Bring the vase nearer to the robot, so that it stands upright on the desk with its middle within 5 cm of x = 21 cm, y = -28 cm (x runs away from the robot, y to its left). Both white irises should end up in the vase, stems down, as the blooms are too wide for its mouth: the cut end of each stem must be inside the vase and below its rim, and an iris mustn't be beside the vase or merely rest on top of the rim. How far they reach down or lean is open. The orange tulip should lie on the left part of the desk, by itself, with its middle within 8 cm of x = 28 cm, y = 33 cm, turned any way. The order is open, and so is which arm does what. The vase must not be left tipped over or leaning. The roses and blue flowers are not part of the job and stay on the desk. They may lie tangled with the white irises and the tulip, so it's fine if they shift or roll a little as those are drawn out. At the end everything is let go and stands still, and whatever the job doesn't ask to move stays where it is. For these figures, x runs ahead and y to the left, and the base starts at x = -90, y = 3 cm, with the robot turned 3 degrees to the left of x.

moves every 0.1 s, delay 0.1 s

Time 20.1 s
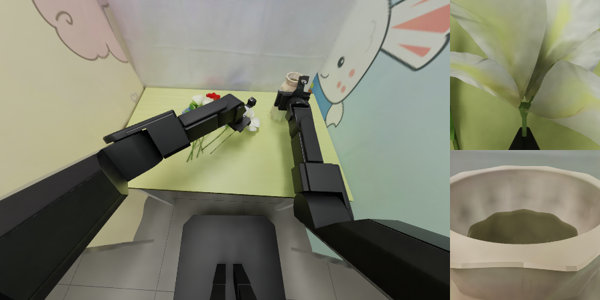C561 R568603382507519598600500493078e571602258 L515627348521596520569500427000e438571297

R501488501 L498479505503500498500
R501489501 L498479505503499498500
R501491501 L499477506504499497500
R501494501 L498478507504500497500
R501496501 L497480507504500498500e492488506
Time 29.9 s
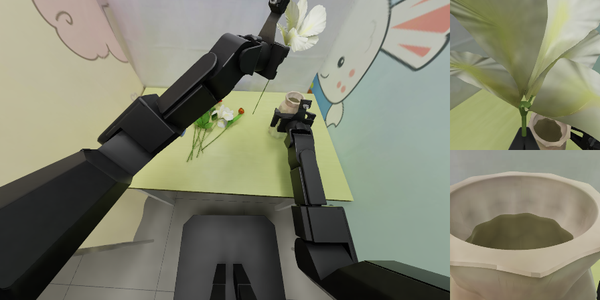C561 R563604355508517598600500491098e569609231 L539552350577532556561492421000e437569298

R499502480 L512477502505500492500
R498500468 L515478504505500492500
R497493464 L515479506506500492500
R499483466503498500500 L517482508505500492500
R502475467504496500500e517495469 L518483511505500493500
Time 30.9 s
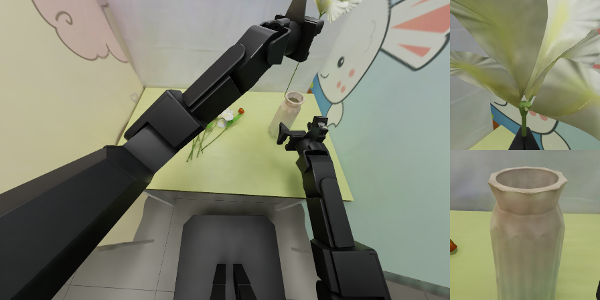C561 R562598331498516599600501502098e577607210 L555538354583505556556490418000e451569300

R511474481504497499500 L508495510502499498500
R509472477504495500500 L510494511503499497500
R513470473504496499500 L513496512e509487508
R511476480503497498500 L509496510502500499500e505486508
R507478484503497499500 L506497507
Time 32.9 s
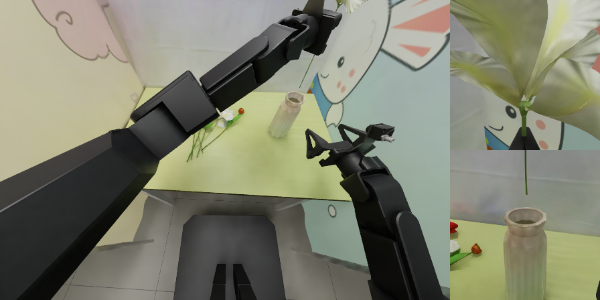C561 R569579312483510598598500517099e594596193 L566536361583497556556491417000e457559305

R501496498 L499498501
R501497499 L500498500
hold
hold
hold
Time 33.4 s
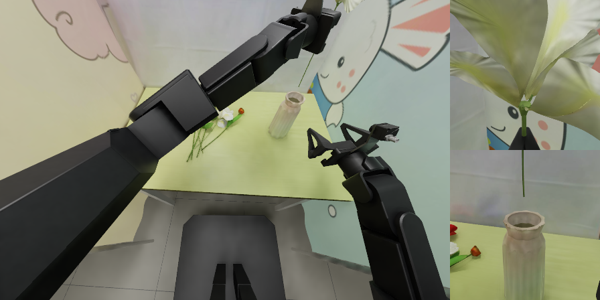C561 R569578312483509598599500517099e595596192 L565536361582497557556491418000e457559306

hold
L500510497
L500520495500501501500
L501531494
L501539494
L502544494
L501546496
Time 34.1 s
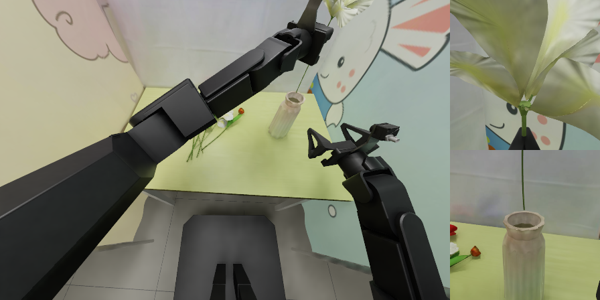C561 R569578312483509598599500517099e595596192 L565543359583495556555492417000e456563304

L499548498497499502500
L499550498497499502500
L500542498
L500542498
L500543497
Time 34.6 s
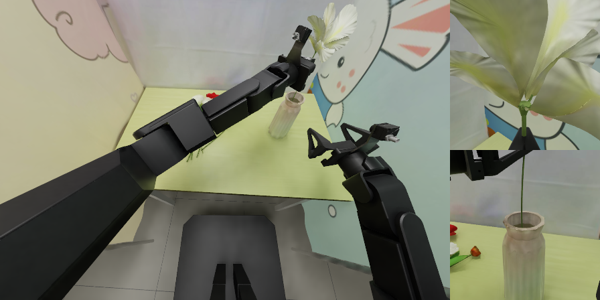C561 R569578312483509598599500517099e595596192 L565561358583495556556492417000e455570299

L500542497
L499544497497500502500
L500540497
L500536497
L501532496498500502500
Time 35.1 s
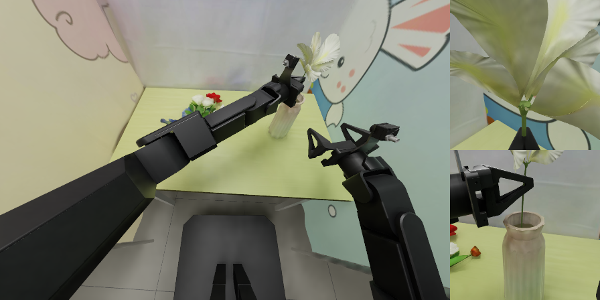C561 R569578312483509598599500517099e595596192 L564575358583495556556492417000e456574297

L502518495e501502499
L502512496e501500500
L503507496499501501522
L501507498499500501522
L500507498499500501515
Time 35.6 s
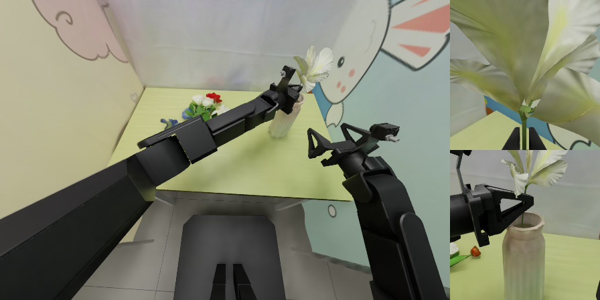C561 R569578312483509598599500517099e595596192 L565580357583496556555492417020e456575296

L500506498
L500504499
L500503500
L500502500
L492501495
L484500490
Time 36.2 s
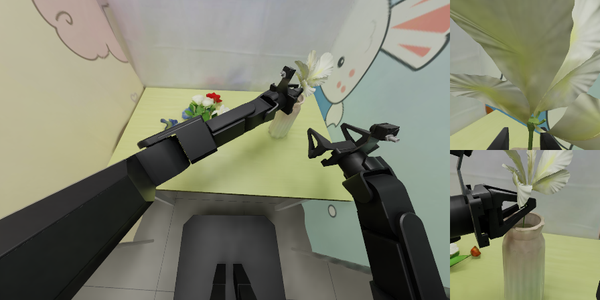C561 R569578312483509598599500517099e595596192 L565580357583497556556492417021e455575296

L475498483
L475494477
L475489474500502498500
L473487474499501499500
L470487476499500500500
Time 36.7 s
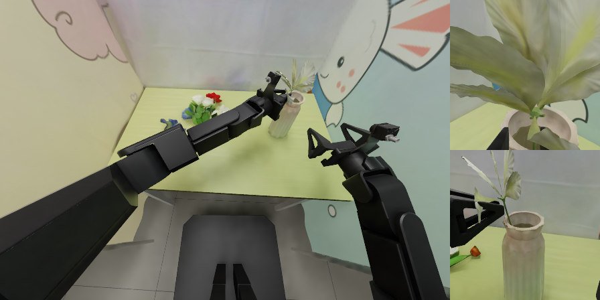C561 R569578312483509598599500517099e595596192 L550582350582501557557492418021e441579291

L482487482
L481494491495500503500
L475502497488498509500
L467502502488496510500
L469502507489496510500e481494497
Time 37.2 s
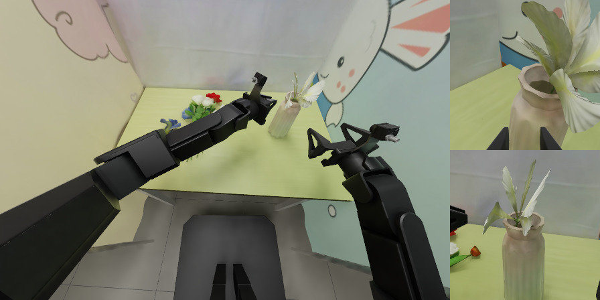C561 R569578312483509598599500517099e595596192 L536586347578522559562488423021e429578288

L475500506489497510500e487493501
L475498508489496509500
L474499508489497511500
L473500510489496511500
L475499510490496511500
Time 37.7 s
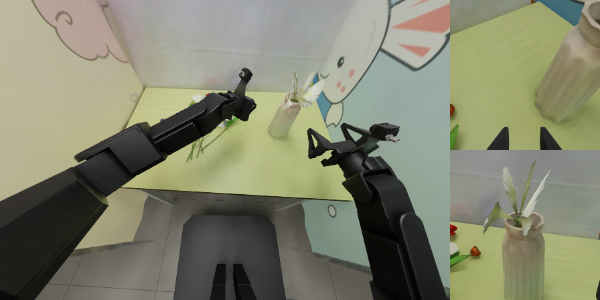C561 R569578312483509598599500517099e595596192 L522593350564554554571485431021e422573289

L476502509489497511500
L474504510489497511500
L471508512488495512500
L471510512488495513500
L473510511488496513500
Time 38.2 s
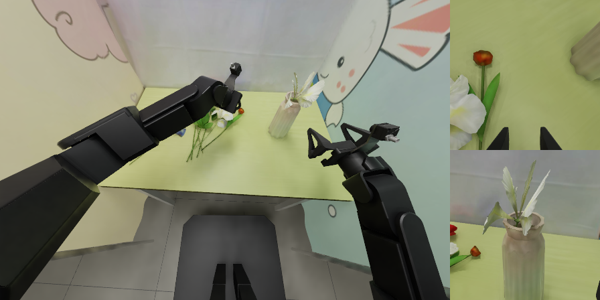C561 R569578312483509598599500517099e595596192 L508598353546578542578486440021e420566294

L473509512488496513500e502487509
L471509512488495513500e503487509
L473510512488495512500
L474507513488495512500
L476508512487496513500
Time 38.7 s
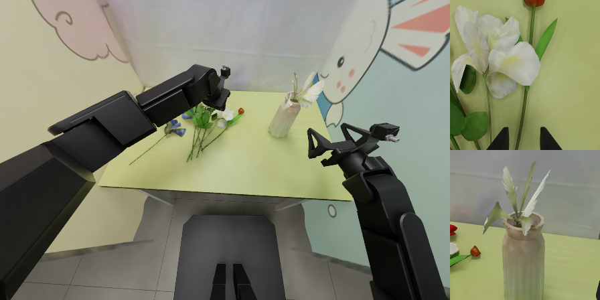C561 R569578312483509598599500517099e595596192 L492605357522595523586492449021e421558299

L478510510487496513500
L483519511489496511496e517478516
L488524510490497509500e520482515
L489520508494498510500
L501517505497499504500
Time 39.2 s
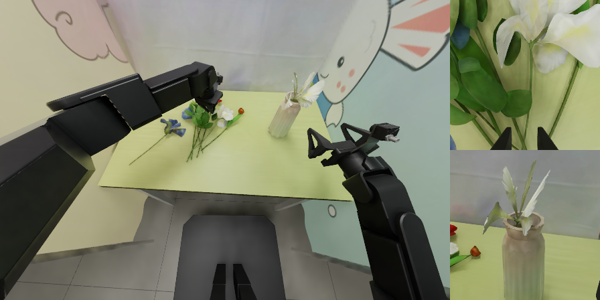C561 R569578312483509598599500517099e595596192 L483614360504600505589499455017e426551304

L508515502
L510514501e512497505
L509512500e510494505
L506510499
L508502503
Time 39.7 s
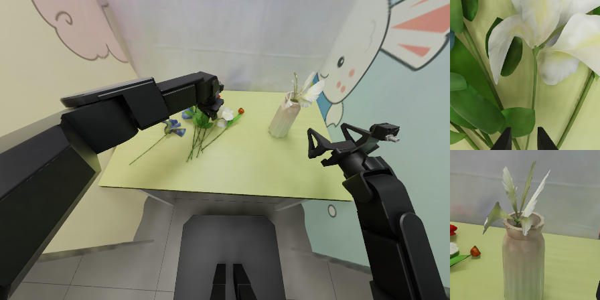C561 R569578312483509598599500517099e595596192 L483623360501600502589500455017e431551306

L509502503
L509504502
L508506500e509496504
L508505499e508495504
L505500500
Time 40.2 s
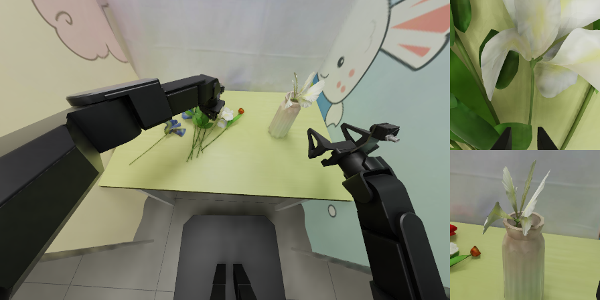C561 R569578312483509598599500517099e595596192 L485626361502600502590499455017e433551306

L506495504
L507495503
L507496503
L507495502
L506496502
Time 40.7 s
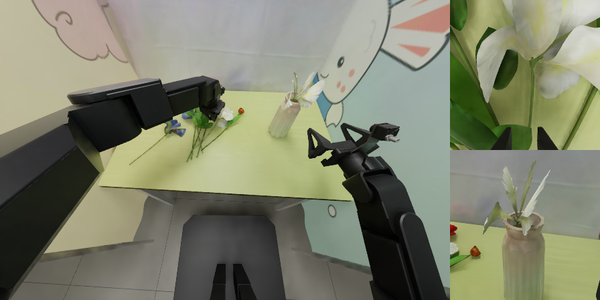C561 R569578312483509598599500517099e595596192 L485626361501600502589500455017e434550307

L503497501
L502499500
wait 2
L503502500
L505504499500499500500
L506506498
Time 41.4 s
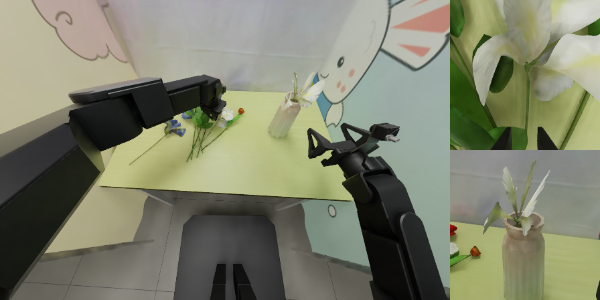C561 R569578312483509598599500517099e595596192 L486626361501600503589500455017e435550307

L503507498
L501508499
L501509498499498500500
L503510498
L502510497e507499502
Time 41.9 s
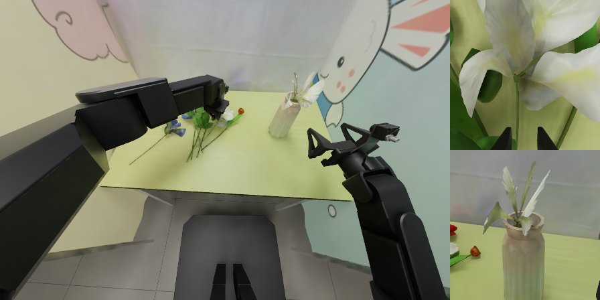C561 R569578312483509598599500517099e595596192 L490626362502600505590500455017e438550308

L502512495498498501500e507500501
L499511496499499502500
L503509498
L502508497499498500500
L501509498
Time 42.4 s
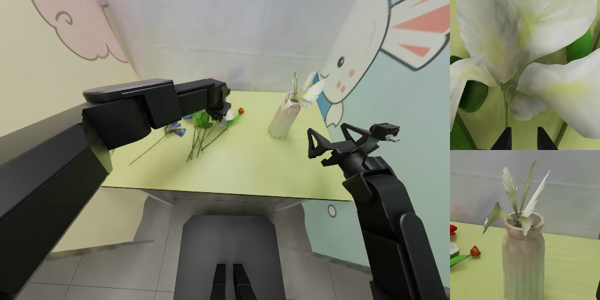C561 R569578312483509598599500517099e595596192 L491629362502600504590500457017e440551308

L500512497
L498513496
L498514495
L498515495
L498513496
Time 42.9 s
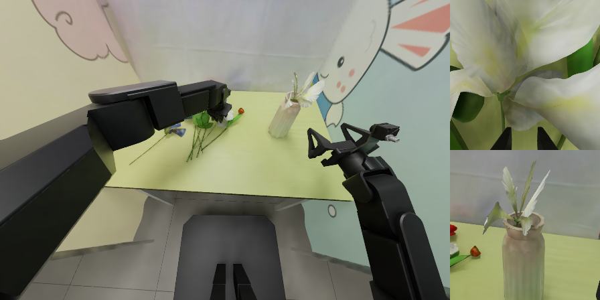C561 R569578312483509598599500517099e595596192 L492631362502600505591500458017e442551308

L498514495
L497514496
L497514495
L497514495
L498514496
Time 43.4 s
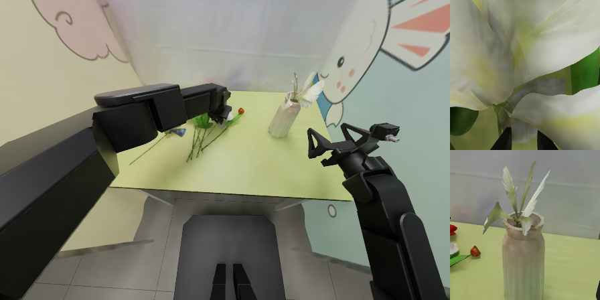C561 R569578312483509598599500517099e595596192 L492634362502600505591500458017e444553308

L498513496
L498514495
L497515495
L496513495
L496514494
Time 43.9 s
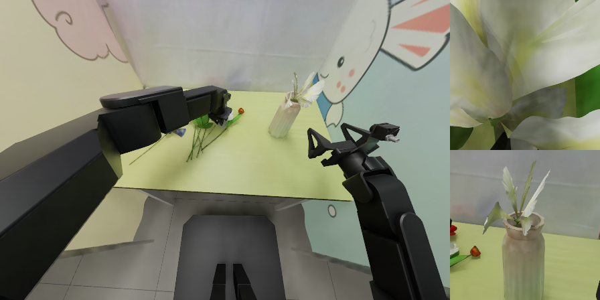C561 R569578312483509598599500517099e595596192 L493637363503600505591500458017e445554307

L496516494
L496515493
L500500500500500500500
L500500500
hold
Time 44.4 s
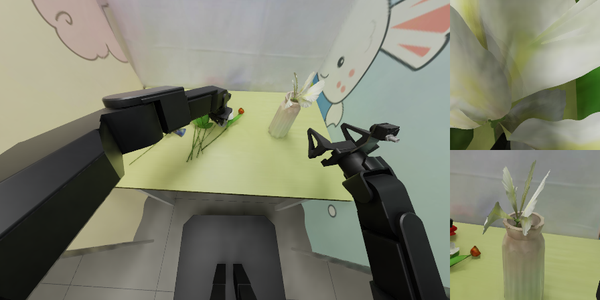C561 R569578312483509598599500517099e595596192 L493637364503600505590500457017e447554308

L499504498
L500503497499500500483
L499503497499500500483
L499503498500500500495
L499504498
L498503498
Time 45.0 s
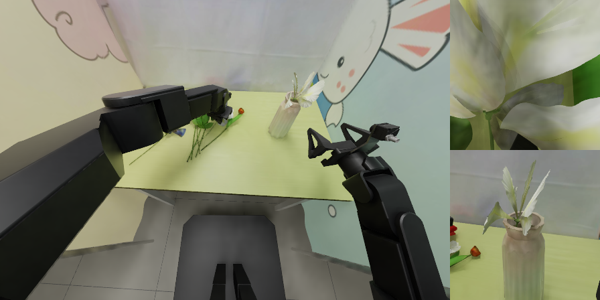C561 R569578312483509598599500517099e595596192 L493636364503600506590500457000e447554308

L498503498
L499503498
L499502498
L499502498
L499502499
hold
L499498502
L499497503
L499497503
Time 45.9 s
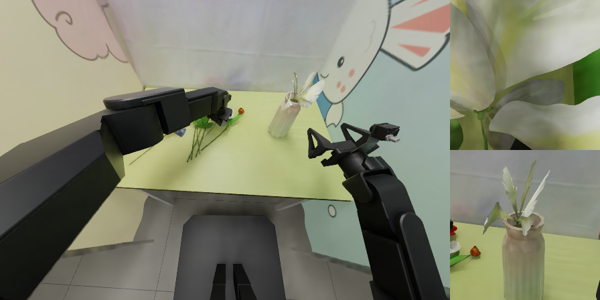C561 R569578312483509598599500517099e595596192 L493638363503600505590499457000e446554307

L498487501
L496478498
L488473499499503500518
L482469503499505501518
L487479505500503501514
L497491503
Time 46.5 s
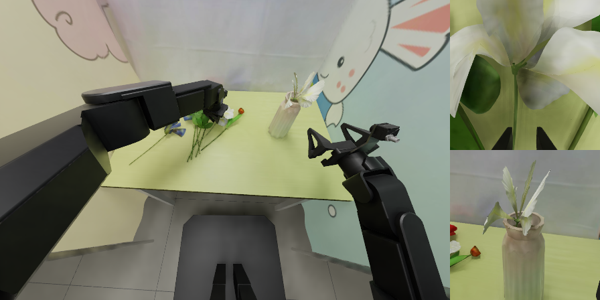C561 R569578312483509598599500517099e595596192 L487630362501600503590501456016e439551308

L505499499
L506499499
L506499498
L506499498
L505499499
L504499499
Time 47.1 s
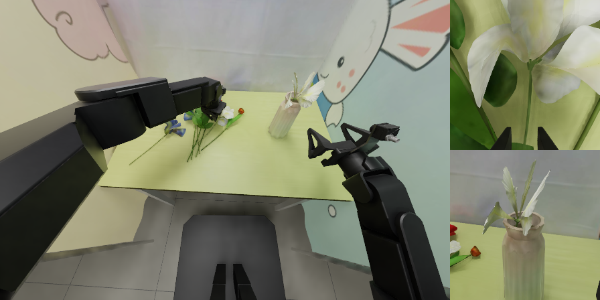C561 R569578312483509598599500517099e595596192 L486629363500600503589501455017e437549308

L502500499
hold
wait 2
L500503500
L499506500
L499505501
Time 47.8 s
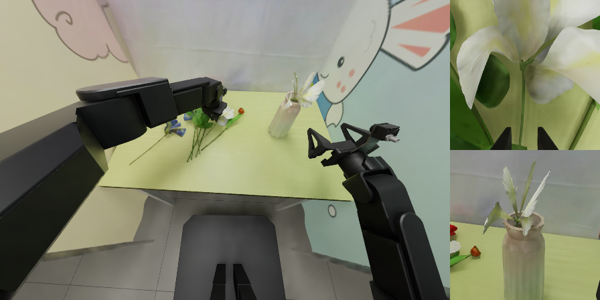C561 R569578312483509598599500517099e595596192 L487629362501600503589501454017e438550308

L498506502500500500500
L497509501
L496509500
L496510499
L498511499
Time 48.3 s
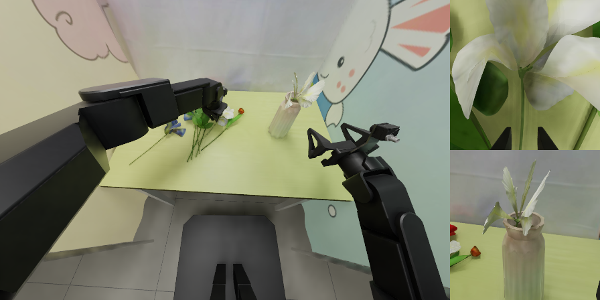C561 R569578312483509598599500517099e595596192 L487630363502600504588500453017e439550308

L498510500
L497511499
L496511500
L496510500
L496510499
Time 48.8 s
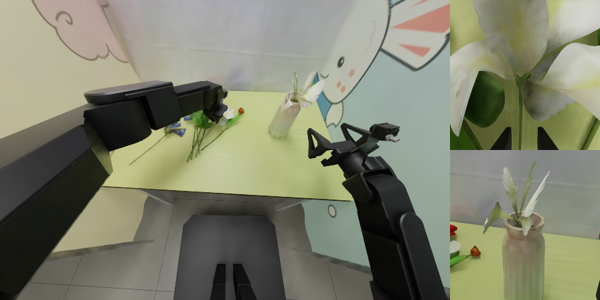C561 R569578312483509598599500517099e595596192 L487633363502600503588500453017e440551308

L497511499
L497510499
L497511499
L497511500
L497510500
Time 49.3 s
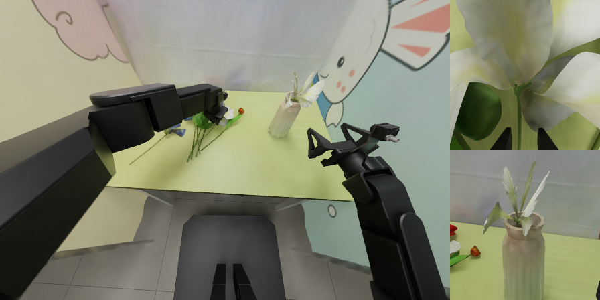C561 R569578312483509598599500517099e595596192 L488636363502600503588500453017e442553307

L496510499
L496511500
L496509499
L496510499
L500500500500500500500
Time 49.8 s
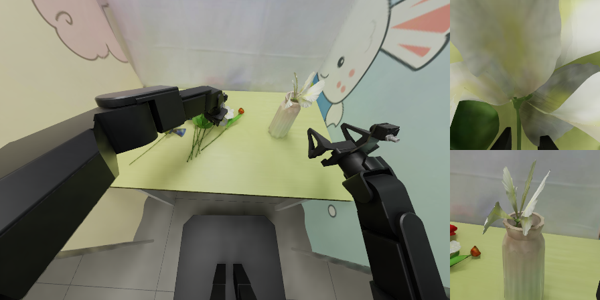C561 R569578312483509598599500517099e595596192 L488638363502600503588500453017e444554307

hold
hold
hold
L498501501500500500482
L499501500500500500482
L498501501500500500495
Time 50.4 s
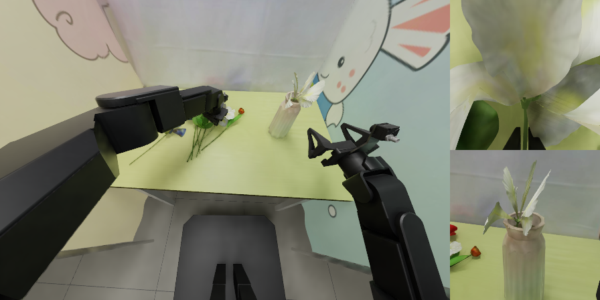C561 R569578312483509598599500517099e595596192 L488638363502600503588499452004e444553307

hold
hold
hold
hold
hold
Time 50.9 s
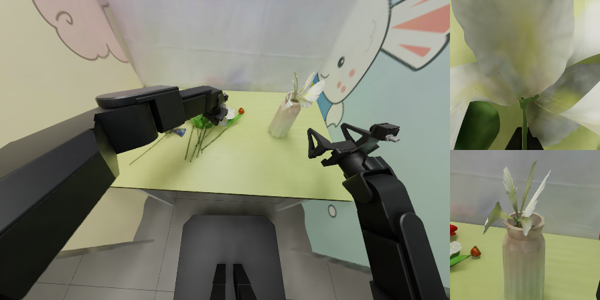C561 R569578312483509598599500517099e595596192 L488638363503600503588499452003e444553307

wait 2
L505494503503499499497
L511487507506499498497
L522479514509501496497
L526476521511501494497
L526470525512501493497
L529462526513501493497
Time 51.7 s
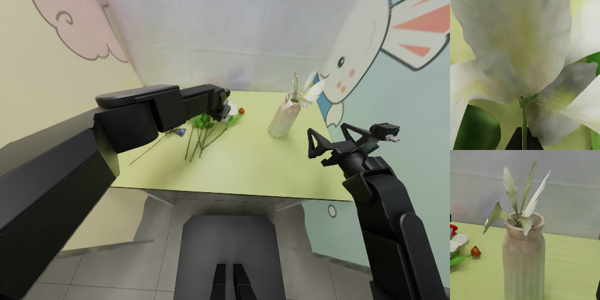C561 R569578312483509598599500517099e595596192 L494633370508598517589501454003e443552308

L523450518513501493497
L519442507512502493497
L512459502508503495497
L505480502504502498497e491499499
L503494501e499503499
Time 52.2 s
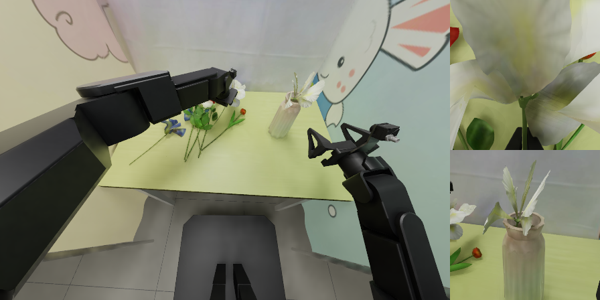C561 R569578312483509598599500517099e595596192 L500615376514593533589503454003e439548309

L505497498
L505500496
L505500496
L504499498
L502500499
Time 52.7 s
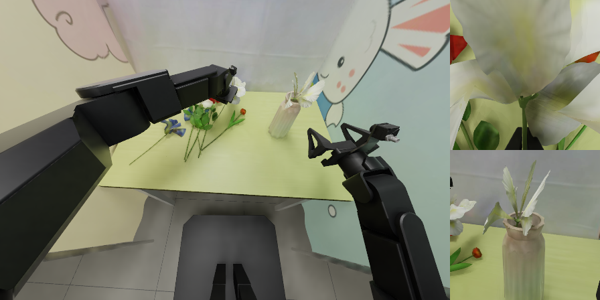C561 R569578312483509598599500517099e595596192 L500614376515593533589502454003e438548308

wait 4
L504492498501502496497
L506485496503504493497
L506472494506505489497
L501466494507505487497
L504461493508507486497
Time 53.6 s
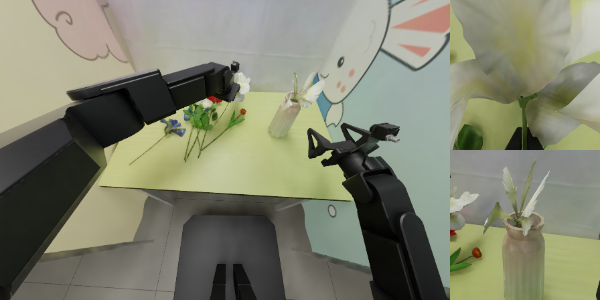C561 R569578312483509598599500517099e595596192 L505606373531588537585493448003e432548307

L508460491509507485497
L510459490509507485497
L508461489508508485497
L507460491508507485497e480510488
L505460493508506485497e483511488
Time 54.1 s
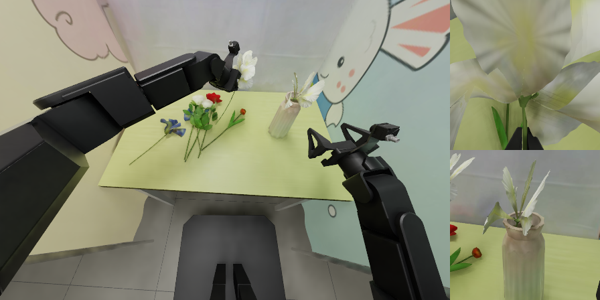C561 R569578312483509598599500517099e595596192 L511586368558570542572479434003e421549302

L506461492509506484497
L504461492509506485497
L503461493509506486497
L505461493508506486497
L506462493508506485497
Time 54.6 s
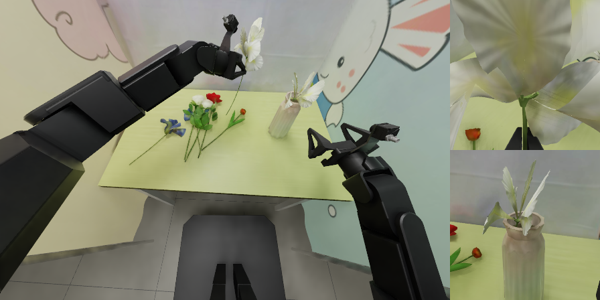C561 R569578312483509598599500517099e595596192 L517568363578547542558473423003e416553299

L505462493509506485497
L503463493508506486497
L503463494508506486497e501509496
L504461495508505486497e505510498
L508462494507505485497
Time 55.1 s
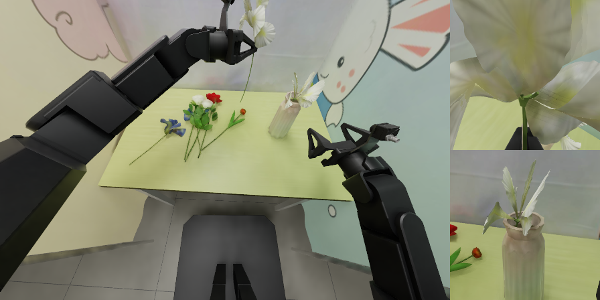C561 R569578312483509598599500517099e595596192 L521546358593514535537472412003e416555298

L514466494508507485497
L515469497508506485497
L522483505506505487497
L527492507505504488497
L524499510503502492497
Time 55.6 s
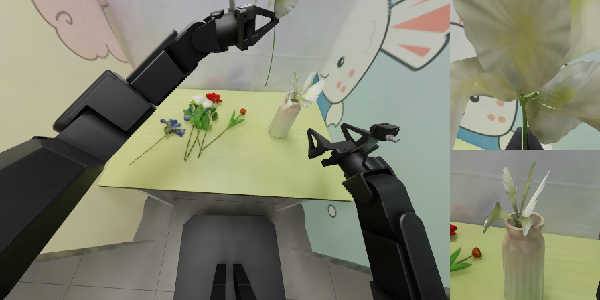C561 R569578312483509598599500517099e595596192 L531532353597487522519478404003e423558299

L517504509502501495497
L512507511501500497497
L511508511501500499497
L511506508501500499497
L509505507e513503502
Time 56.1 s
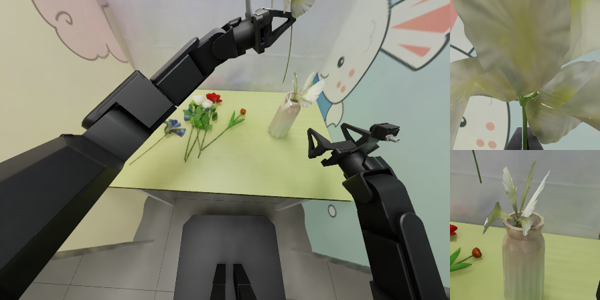C561 R569578312483509598599500517099e595596192 L539533355596476517512480403003e433560302

L507506506501500500497e511503501
L506502506
L505506508500499499497
L505505507
L504505506500499500497
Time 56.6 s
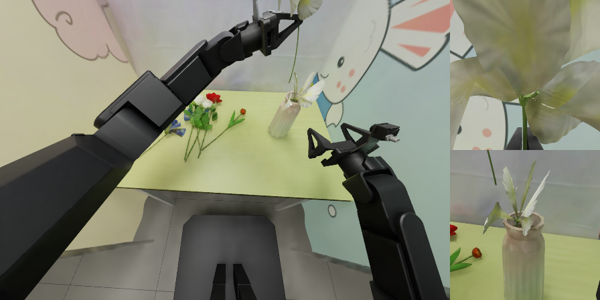C561 R569578312483509598599500517099e595596192 L544534355595473515510481402003e438561303

L501503505
L499503505
L499502505
L499502504
L499502504
